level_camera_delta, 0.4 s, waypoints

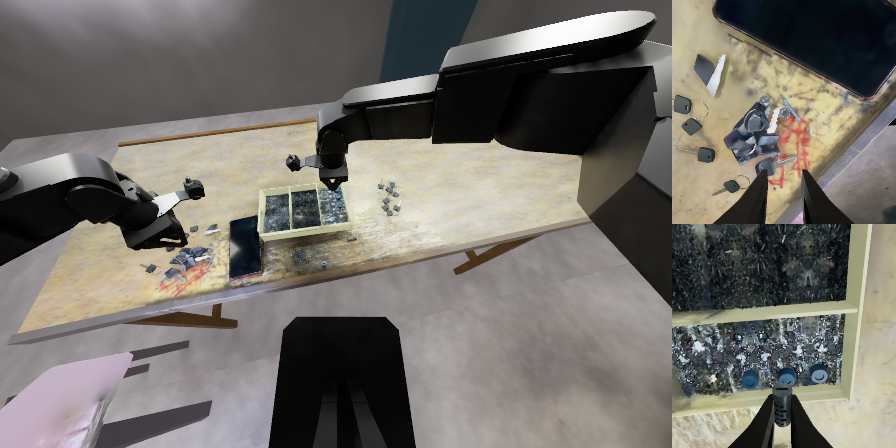R -8 394 353, 0 100 2, -9 -2 100, 9. L -331 359 173, 0 100 0, 68 0 -74, 20. Base. Camera 478, 0 86 51, 100 0 0

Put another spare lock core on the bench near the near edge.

R551507362501486501493 L500500500500500500501 B500500500
